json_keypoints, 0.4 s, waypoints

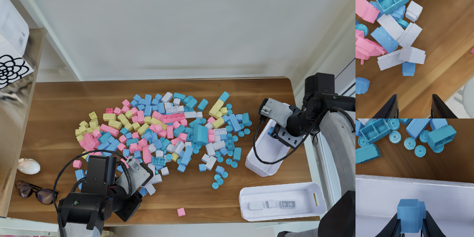R 320 -255 117, 18 24 -95, 82 -57 1, 18. L 180 155 102, 22 -31 -92, -69 -72 7, 31. Camera 58 39 865, 40 -2 -92, -7 -100 -1
{"right": {"points": [298.1, -283.9, 231.5, 303.7, -244.5, 116.7, 335.4, -266.3, 117.2]}, "left": {"points": [153.4, 191.9, 213.3, 162.3, 136.5, 104.1, 197.8, 173.3, 100.4]}}

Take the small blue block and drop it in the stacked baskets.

{"right": {"points": [294.3, -284.2, 188.5, 301.4, -249.8, 73.1, 321.4, -263.8, 72.8]}, "left": {"points": [153.9, 192.8, 189.3, 161.8, 144.8, 76.6, 199.5, 181.0, 75.9]}}
